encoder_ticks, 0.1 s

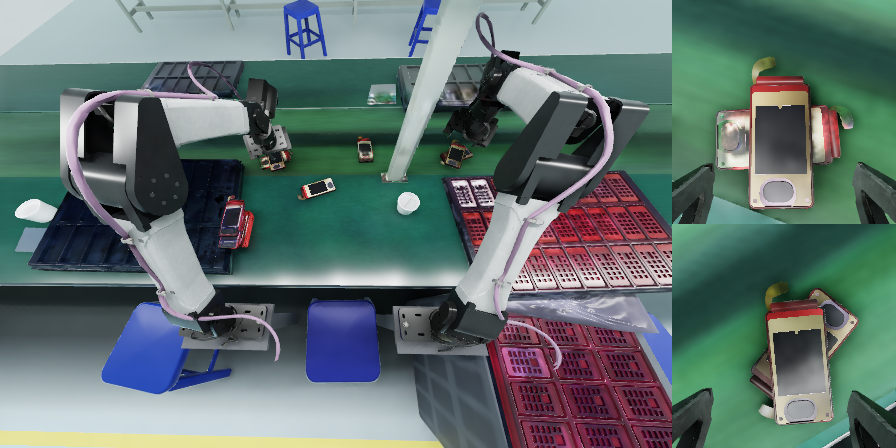R joints -13 138 121 -50 8 16, 543 -411 91, 35 -22 -91, -52 -86 0, 75. L joints -11 122 88 -27 -17 -26, 514 213 82, 52 20 -83, 35 -94 -1, 75. Camera 22 -20 558, 41 3 -91, 2 -100 -2
1896,3616,3423,1483,2134,2233,75,1927,3436,3054,1745,1856,1750,75

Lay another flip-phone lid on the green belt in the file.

1892,3647,3469,1461,2132,2233,76,1927,3436,3054,1745,1856,1750,76
